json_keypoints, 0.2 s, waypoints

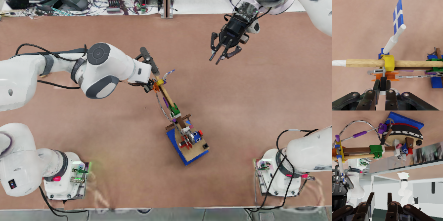R 371 -178 374, -73 56 -40, -60 -80 -2, 22. L 329 91 263, 23 -34 -91, -88 -47 -5, 10. Camera -85 18 1042, 34 0 -94, -1 -100 -1
{"right": {"points": [458.4, -244.9, 421.6, 383.4, -161.4, 374.1, 358.4, -194.9, 373.1]}, "left": {"points": [301.4, 131.3, 372.5, 315.8, 83.6, 262.3, 342.5, 98.0, 263.7]}}

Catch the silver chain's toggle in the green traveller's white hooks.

{"right": {"points": [458.9, -243.9, 422.3, 383.0, -161.4, 374.7, 358.6, -194.5, 373.9]}, "left": {"points": [238.9, 110.7, 353.1, 253.3, 65.4, 242.4, 271.0, 74.7, 242.8]}}
